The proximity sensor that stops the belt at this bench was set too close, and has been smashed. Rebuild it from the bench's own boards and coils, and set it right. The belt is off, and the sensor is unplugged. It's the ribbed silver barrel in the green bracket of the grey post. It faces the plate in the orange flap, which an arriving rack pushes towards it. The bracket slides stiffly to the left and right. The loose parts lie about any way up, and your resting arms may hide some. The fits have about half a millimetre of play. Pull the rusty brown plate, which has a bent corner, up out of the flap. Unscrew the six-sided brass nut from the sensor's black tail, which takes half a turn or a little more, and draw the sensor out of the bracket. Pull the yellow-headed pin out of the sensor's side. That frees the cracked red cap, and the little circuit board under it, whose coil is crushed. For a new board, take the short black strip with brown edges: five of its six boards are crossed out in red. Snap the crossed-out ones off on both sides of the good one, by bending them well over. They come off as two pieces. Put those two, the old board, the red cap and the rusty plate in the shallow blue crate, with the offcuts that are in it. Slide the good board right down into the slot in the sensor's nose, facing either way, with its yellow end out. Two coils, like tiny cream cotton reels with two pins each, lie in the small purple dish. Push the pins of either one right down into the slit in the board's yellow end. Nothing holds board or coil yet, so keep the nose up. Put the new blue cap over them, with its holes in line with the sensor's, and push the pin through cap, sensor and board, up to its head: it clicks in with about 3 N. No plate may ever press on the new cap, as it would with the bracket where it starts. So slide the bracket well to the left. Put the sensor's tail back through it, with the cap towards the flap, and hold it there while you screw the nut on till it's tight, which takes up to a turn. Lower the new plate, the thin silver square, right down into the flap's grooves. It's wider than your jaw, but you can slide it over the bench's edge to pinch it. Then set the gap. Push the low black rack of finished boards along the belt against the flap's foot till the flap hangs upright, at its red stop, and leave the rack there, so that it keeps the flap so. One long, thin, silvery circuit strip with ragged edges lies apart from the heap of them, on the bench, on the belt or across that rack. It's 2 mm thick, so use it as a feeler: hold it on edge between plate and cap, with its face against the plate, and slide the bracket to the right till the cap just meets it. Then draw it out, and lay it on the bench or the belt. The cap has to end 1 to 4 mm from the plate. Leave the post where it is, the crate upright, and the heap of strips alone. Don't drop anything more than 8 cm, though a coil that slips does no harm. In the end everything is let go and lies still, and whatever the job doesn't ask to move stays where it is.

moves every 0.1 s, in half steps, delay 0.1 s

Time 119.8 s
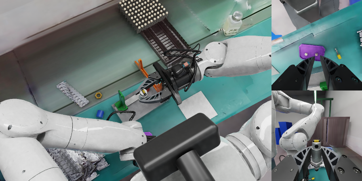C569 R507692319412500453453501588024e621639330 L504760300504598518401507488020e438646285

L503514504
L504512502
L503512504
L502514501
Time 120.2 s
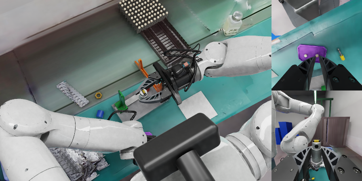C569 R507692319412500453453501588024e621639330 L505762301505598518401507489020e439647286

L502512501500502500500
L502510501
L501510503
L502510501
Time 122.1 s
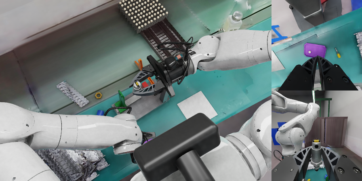C569 R500692327411499454454501589024e614640335 L505746299518598508404520478008e429639277

R461502547 L483364539479460459492e420460392
R461502547 L485364540480462457492e435476394
R467502539 L484366532478462458492
R474502531 L482366536478460458492
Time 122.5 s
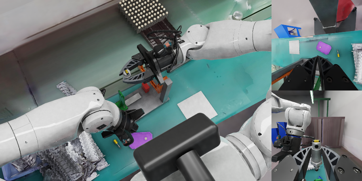C569 R493691337411499454454501589024e607641340 L503719304546589499424540449008e416631259

R482504520 L482366536478462458492
R487502516 L482368533478462458492e479500431
R494502506 L476374548478462458492e486510447
L472384560477460455492
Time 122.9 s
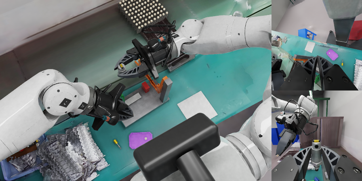C569 R490691340411500454454501589024e603641342 L501692311572570501455547424008e412629247

L460402581474460456492
L454414591474464456492
L452438604475462454492
L452458608472460451492e506546526
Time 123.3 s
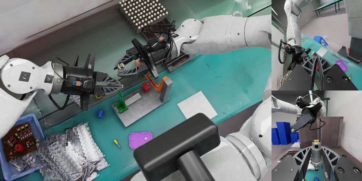C569 R490692340411500454454501589024e603642342 L492674329589543513494540408008e411632245

L459502587475466459492e509558525
L470536566479474468492
L484540541487484479492
L491528529493490484492
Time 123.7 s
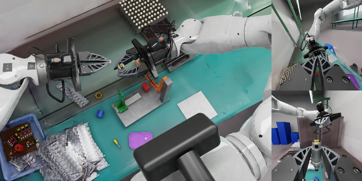C569 R490692340412500453453501588024e603642342 L485677343593525526520524405008e413640249

L497514514496496491492
L501506503
hold
hold
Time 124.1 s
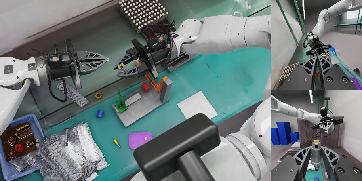C569 R490692340412500453453501588024e603642342 L485678345594522528523522405008e413642251

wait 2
L515500494499500502492
L525502491
L526504489
L513504493
L510504494
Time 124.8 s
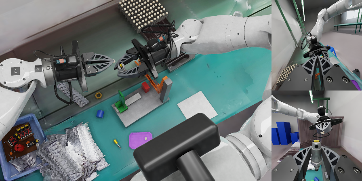C569 R490692340412500453453501588024e603642342 L489679343594522528523522405008e413642250

L509504496
L512504495498500504492
L509504496
L509500496
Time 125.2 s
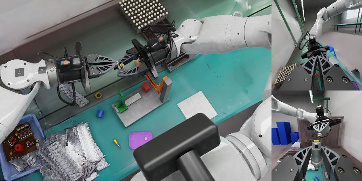C569 R490692340412500453453501588024e603642342 L492679342593523527523521405008e413642250

L509502496
L509502496
L505502498
hold
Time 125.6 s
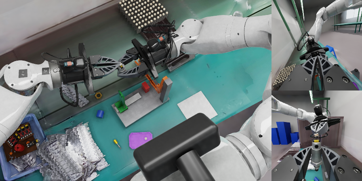C569 R490692340412500453453501588024e603642342 L494679342593523528523521405008e413642249

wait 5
L500502500
L500506500499498502492
L502508501
L503506499499500502492
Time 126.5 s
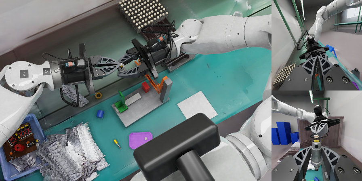C569 R490692340412500453453501588024e603642342 L494680342593524528524521405008e413642249

L501504498
hold
hold
L502504501
L502504501
hold
L503502499
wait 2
L503502499
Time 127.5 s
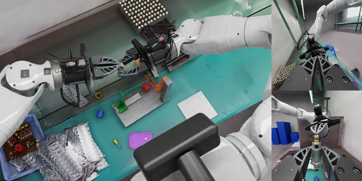C569 R490692340412500453453501588024e603642342 L494680342593525528523521405008e413642250

L504500500
hold
hold
L502498501
hold
L504498502
L500500500
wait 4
L498500499
L499500497
hold
hold
L502500496
L502500496
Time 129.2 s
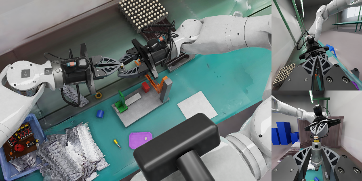C569 R490692340412500453453501588024e603642342 L494681342593525528523521405008e413642250

hold
L502500496
L502500496
hold
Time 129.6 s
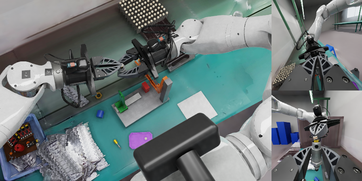C569 R490692340412500453453501588024e603642342 L495681342593525528523521405008e413642249

L502500496
hold
hold
hold
hold
hold
L501502498
L500500500
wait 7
L499500502498500499492
L499500502496498498492
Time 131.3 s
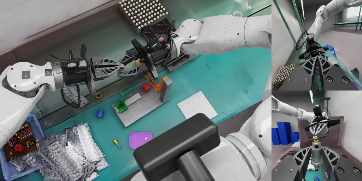C569 R490692340412500453453501588024e603642342 L495681341593525528523521405008e413642249

L499500502495498497492
L499502502495498497492
L499502502493500496492
L501502503490500497492
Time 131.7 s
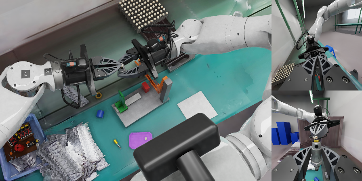C569 R490692340412500453453501588024e603642342 L494681342593524528524516404008e413642250

L500504504490500497492
L498504504493500496492
L499502502
hold
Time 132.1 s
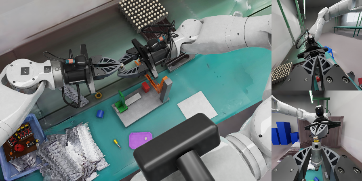C569 R490692340411500453453501589024e603642342 L494681342594523526524511404008e413642251

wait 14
L500500500498500499492
L499500502496500498492
L499500502495500497492
L499498502495500497492
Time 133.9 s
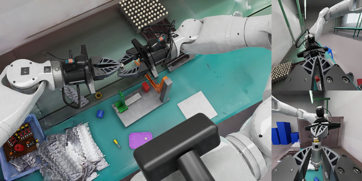C569 R490692340412500453453500588024e603642342 L494681342594523526525508403008e414643251

hold
hold
hold
L501500503
hold
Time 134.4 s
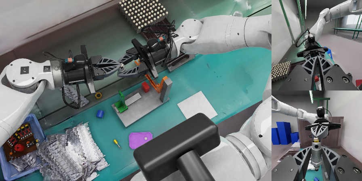C569 R490692340412500453453501588024e603642342 L494681342594523526525507403008e414643251

hold
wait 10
L500500500500500500514
L500500500500500500512
L500500500500500500509
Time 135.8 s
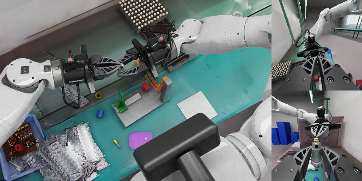C569 R490692340412500453453501588024e603642342 L494682342594523525525507403019e414643252

hold
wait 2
L490482497
L481464497497500501500
L457440513472506501521
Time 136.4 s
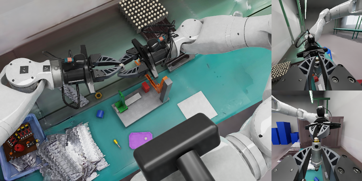C569 R490692340412500453453501588024e603642342 L493679341594523525524505403019e414641253

L439428528448512499521
L441456541443502517511
L451496535442492534500
L465544510451478551500e505456512
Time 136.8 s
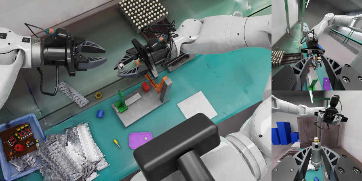C569 R490692340412500453453501588024e603642342 L481673346591540510525466409039e416633259

L472572496463470562500e494466485
L474592468472466560500
L473602453478462556500
L479614447487464541500
